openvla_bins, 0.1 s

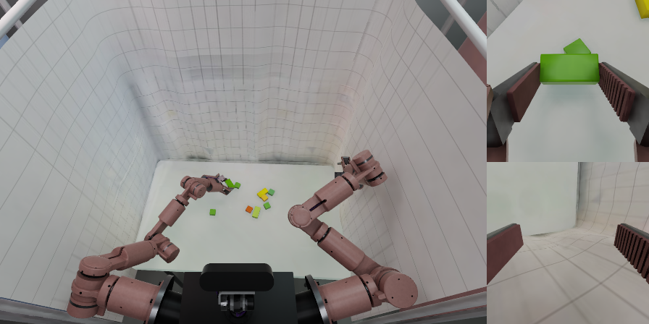R 400 52 1171, -1 0 100, 1 -100 0, 81. L -78 118 1466, 49 10 87, 54 74 -39, 56. Camera 1340, -1 -55 -83

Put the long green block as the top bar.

128 128 128 128 128 128 255 125 122 134 127 133 125 140
